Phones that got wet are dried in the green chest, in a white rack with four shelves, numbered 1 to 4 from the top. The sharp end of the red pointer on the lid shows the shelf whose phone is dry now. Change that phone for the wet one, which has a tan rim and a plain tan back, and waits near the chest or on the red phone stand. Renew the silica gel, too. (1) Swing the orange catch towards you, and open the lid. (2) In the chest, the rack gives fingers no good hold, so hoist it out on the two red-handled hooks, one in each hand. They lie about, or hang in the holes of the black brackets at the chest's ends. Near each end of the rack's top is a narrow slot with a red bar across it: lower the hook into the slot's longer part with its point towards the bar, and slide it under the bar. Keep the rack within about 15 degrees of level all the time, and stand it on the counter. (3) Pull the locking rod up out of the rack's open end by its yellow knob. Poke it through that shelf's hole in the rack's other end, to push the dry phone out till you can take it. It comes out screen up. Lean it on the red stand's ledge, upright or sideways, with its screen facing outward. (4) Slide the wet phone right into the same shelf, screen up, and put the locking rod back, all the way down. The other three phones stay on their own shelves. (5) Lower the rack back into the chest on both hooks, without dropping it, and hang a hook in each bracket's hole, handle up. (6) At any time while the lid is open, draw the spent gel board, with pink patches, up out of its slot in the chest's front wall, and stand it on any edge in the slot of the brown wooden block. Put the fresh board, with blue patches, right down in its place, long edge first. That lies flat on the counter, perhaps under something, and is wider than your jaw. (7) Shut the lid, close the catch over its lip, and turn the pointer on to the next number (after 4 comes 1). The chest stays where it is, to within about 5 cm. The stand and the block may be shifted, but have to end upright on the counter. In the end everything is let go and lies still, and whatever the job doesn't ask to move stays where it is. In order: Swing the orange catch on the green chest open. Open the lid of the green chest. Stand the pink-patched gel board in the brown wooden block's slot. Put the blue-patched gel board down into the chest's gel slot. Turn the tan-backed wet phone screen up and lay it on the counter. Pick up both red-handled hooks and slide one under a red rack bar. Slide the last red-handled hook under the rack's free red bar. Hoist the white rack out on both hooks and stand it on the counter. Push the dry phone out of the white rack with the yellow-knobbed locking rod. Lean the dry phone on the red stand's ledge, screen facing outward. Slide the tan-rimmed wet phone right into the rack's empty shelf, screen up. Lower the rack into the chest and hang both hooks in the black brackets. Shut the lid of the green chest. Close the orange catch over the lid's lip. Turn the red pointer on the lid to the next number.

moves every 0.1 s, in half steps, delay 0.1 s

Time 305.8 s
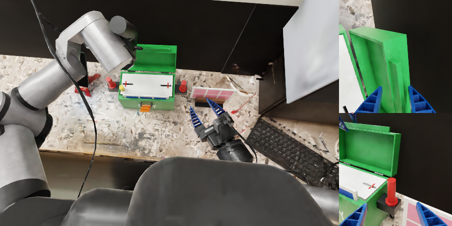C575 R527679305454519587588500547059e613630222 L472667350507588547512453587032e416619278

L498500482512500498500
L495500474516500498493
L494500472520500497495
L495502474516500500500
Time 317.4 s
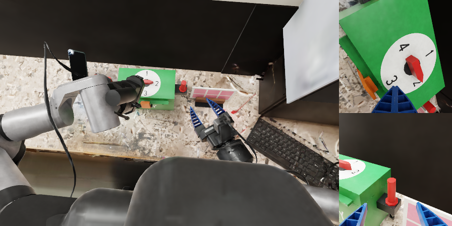C575 R527679305454519587588500547059e613630222 L477680317520589542536454581000e403622265

L504500512493486505500
L499500510493488505500
L503500508494492503500
L501498508496490503500
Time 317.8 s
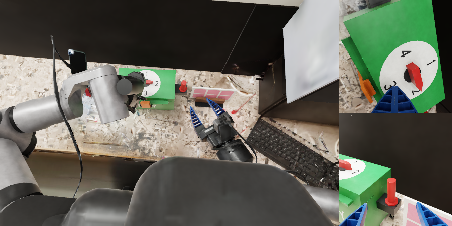C575 R527679305454519587588500547059e613630222 L477680319512592538530460587000e408622270

L501500508496486501500
L503500508494484501500
L501500508494484501500
L503498508496488501500
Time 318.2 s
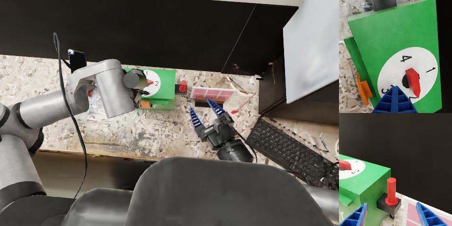C575 R527679305454519587588500547059e613630222 L476681320507593536522464591000e411623272

L501500508498486500500
L501500510498482498500e510486515
L501500510498480498500e510482517
L498498512498482500500
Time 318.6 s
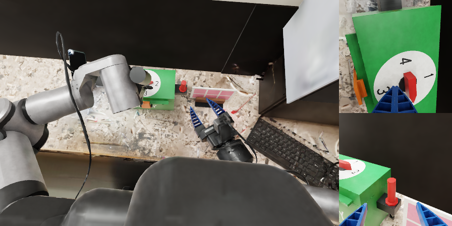C575 R527679305454519587588500547059e613630222 L476681321503594534510466593000e414622274

L501498506498490500500
L504500501
hold
Le498492502
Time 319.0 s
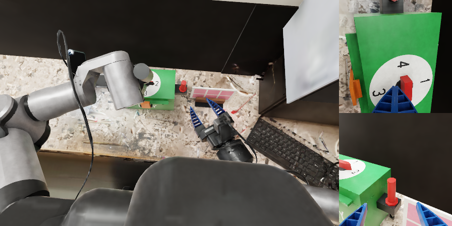C575 R527679305454519587588500547059e613630222 L476681323501594534505466594000e415621276

Le496490503
hold
hold
hold
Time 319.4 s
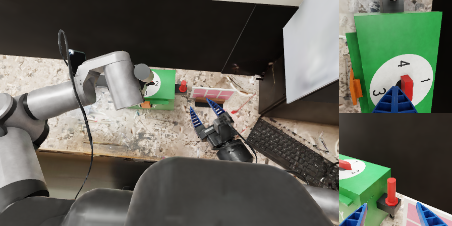C575 R527679305454519587588500547059e613630222 L476681322501594533505467594000e415620276

hold
L500498500
hold
L500510500
L500522502
L498532500e496502497
L500524498e496498499
L499510508
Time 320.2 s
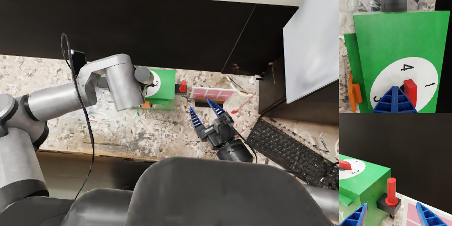C575 R527679305454519587588500547059e613630222 L476685322501594533505467594000e415621276

L501500520
L503500522
L503500520
L505500520
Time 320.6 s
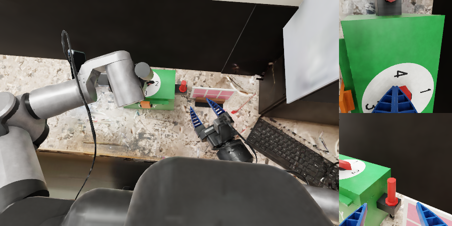C575 R527679305454519587588500547059e613630222 L476686326500594533504467594000e416620277

L507498521
L514498518
L518498514
L515498508
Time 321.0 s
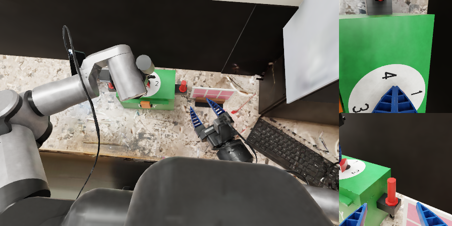C575 R527679305454519587588500547059e613630222 L477686330500594533504467594000e418620278

L509498505
L504500501
L500470500
L496440499
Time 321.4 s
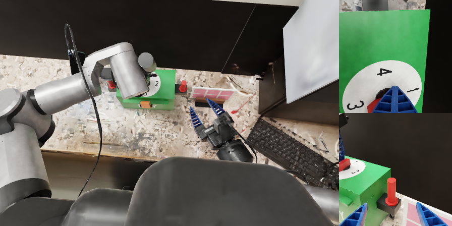C575 R527679305454519587588500547059e613630222 L478685330501594533504467594000e419619279

L497450504
L499482504
hold
hold
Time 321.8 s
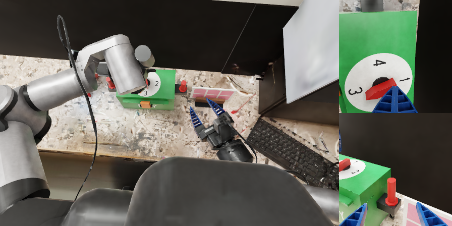C575 R527679305454519587588500547059e613630222 L477678331501594534504466594000e418617280

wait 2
L492508497
L483516494
L483518494
L492522497
L500528498
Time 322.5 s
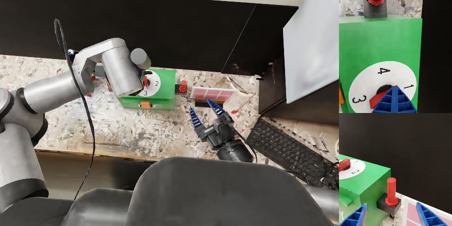C575 R527679305454519587588500547059e613630222 L475681330501594533504467594000e416617278

L500530498
L504524497
L508512501
L516506502
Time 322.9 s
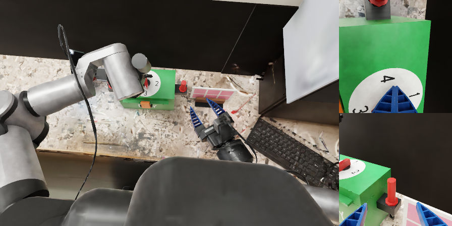C575 R527679305454519587588500547059e613630222 L475685330501594533504467594000e416619278

L519502504
L519500506
L513498504
L506498503
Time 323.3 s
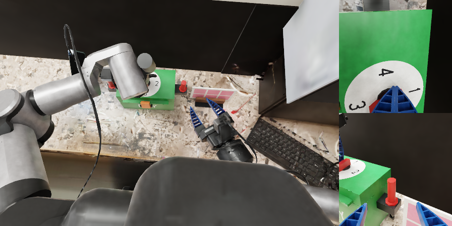C575 R527679305454519587588500547059e613630222 L478686330501594533505467594000e418620278

hold
L498470502
L494440501
L495452505
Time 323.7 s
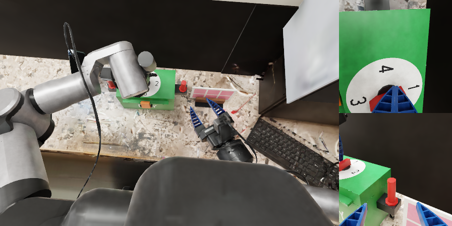C575 R527679305454519587588500547059e613630222 L478683330501595533505467594000e419619279

L501482504
hold
hold
L492508499
L483516496
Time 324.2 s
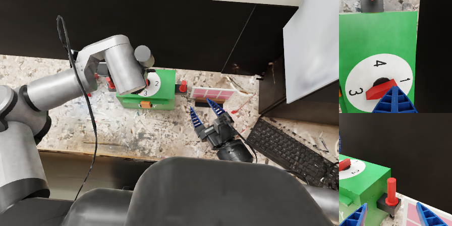C575 R527679305454519587588500547059e613630222 L477679330501594533505466594000e418617279

L481518494
L492522497
L500526500
L502530498
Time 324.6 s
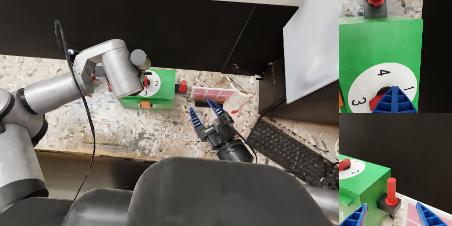C575 R527679305454519587588500547059e613630222 L475682330501594534504466594000e416618278

L502524498
L508514499
L514506502
L519502504
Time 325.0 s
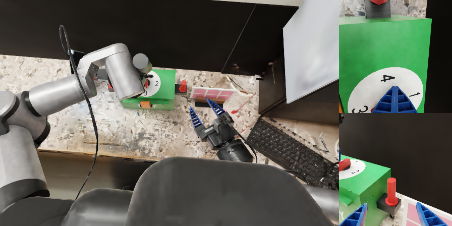C575 R527679305454519587588500547059e613630222 L476686330501594533504467594000e417620278

L517500506
L511500505
L504500501
L498470500
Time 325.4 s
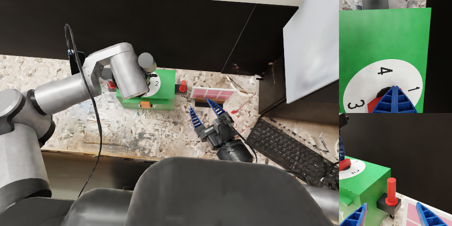C575 R527679305454519587588500547059e613630222 L478686330501594533504467594000e419620279

L494440501
L495450507
L499482506
hold
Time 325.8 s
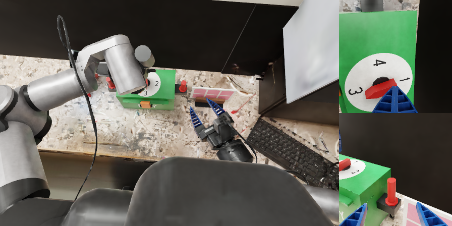C575 R527679305454519587588500547059e613630222 L477678331501594534504466594000e418617280

hold
L496496488502500498530
L493490479502500498530
L489490475500500500522
L491490477500500500505
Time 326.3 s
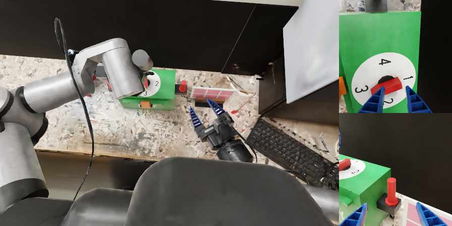C575 R527679305454519587588500547059e613630222 L477677328502594534504466594028e416616279

L491492479
L491494481e486480500
L494496485e488478502
L494494489500500502530
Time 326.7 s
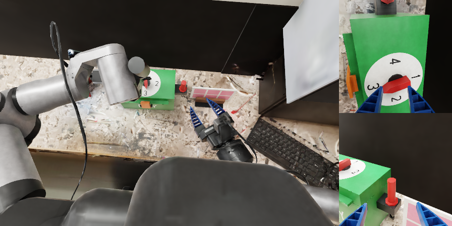C575 R527679305454519587588500547059e613630222 L475676324502594534504466594030e413614278

L496492488500500500530
L496494486500500500518
L494494489
L494496489
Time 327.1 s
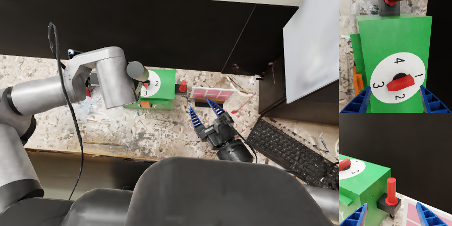C575 R527679305454519587588500547059e613630222 L474674321502594534504466594059e411612278

L495496491e492482501
L497498490e492480501
L497496494
L497496492
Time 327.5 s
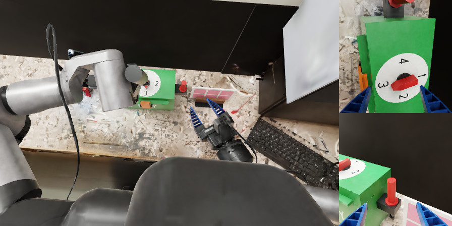C575 R527679305454519587588500547059e613630222 L473674319501594534504466594059e410610277

L497496492
L497496492
L497496492
L497498492
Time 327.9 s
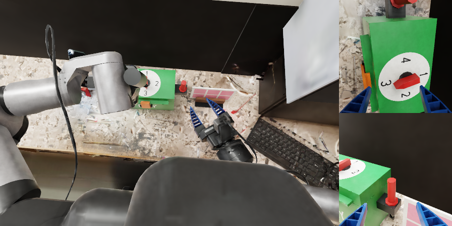C575 R527679305454519587588500547059e613630222 L473673318502594534504466594059e409609277

L497498490e494482501
L495498491e494480501
L495496495
L499498496
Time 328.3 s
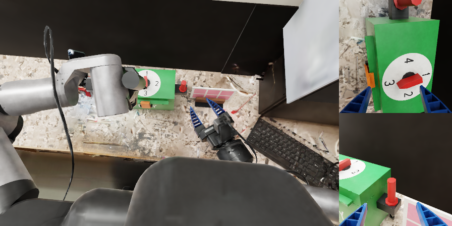C575 R527679305454519587588500547059e613630222 L472672316501594534504466594059e408607277

hold
hold
hold
hold
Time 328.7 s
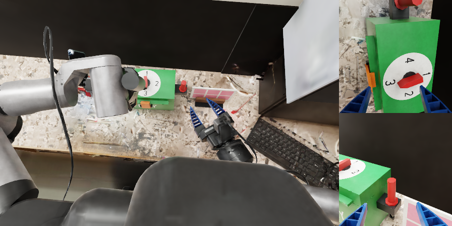C575 R527679305454519587588500547059e613630222 L472672316502594534504466594059e408607277

hold
hold
hold
hold
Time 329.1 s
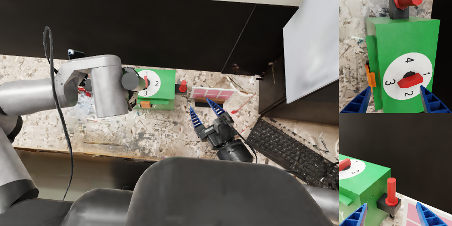C575 R527679305454519587588500547059e613630222 L472672316502594534504466594059e408607277

hold
hold
hold
hold
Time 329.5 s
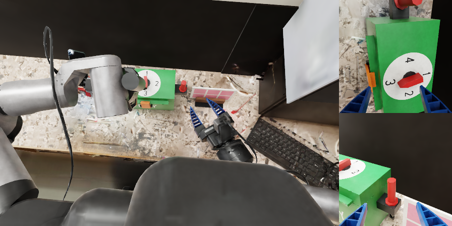C575 R527679305454519587588500547059e613630222 L472672316502594534504466594059e408607277

hold
hold
hold
hold
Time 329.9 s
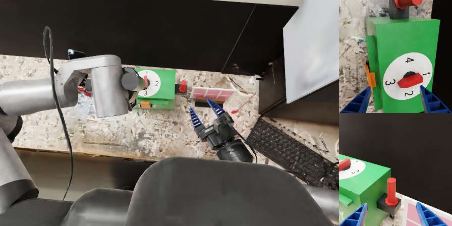C575 R527679305454519587588500547059e613630222 L472672316502594534504466594059e408607277

done
